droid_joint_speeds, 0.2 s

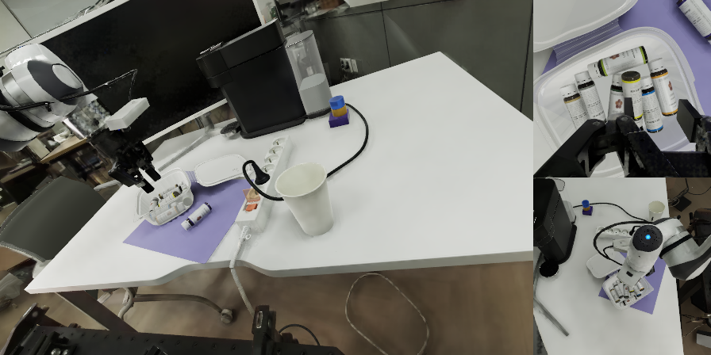R joints 3 16 11 -138 -22 154 -71, 481 109 107, 4 -12 -99, -97 -23 -1, 46. Camera 38 -423 357, 76 40 -52, 22 -90 -38

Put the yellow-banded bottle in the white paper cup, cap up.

[-0.02, 0.09, 0.01, 0.07, -0.02, -0.02, -0.14, 0.55]
